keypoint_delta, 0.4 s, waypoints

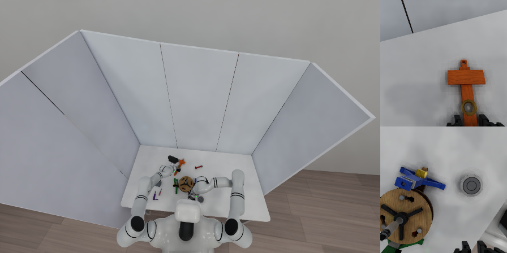R -21 1194 269, -22 98 -3, 42 6 -91, 19. L -143 1316 564, 20 88 42, 90 1 -43, 33. Camera 1334, -1 77 63, 100 2 0

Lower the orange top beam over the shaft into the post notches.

R500500500498500504502500496 L503503501471499515530500486
